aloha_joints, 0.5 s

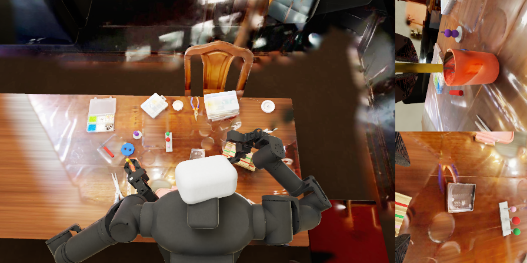R joints -12 -44 28 -131 15 52 77, 341 -119 138, 2 52 -85, 100 -5 0, 92. L joints 47 55 -17 -140 -132 16 -80, 271 363 152, 68 52 -53, -61 79 0, 14. Camera -5 8 1345, 35 1 -94, 2 -100 -1
[0.823, 0.965, -0.292, -2.449, -2.305, 0.273, -1.399, 0.15, -0.210, -0.776, 0.496, -2.283, 0.257, 0.905, 1.341, 1.00]

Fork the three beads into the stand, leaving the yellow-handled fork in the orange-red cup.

[0.798, 0.932, -0.321, -2.401, -2.320, 0.279, -1.369, 0.00, -0.210, -0.776, 0.496, -2.283, 0.257, 0.905, 1.341, 1.00]
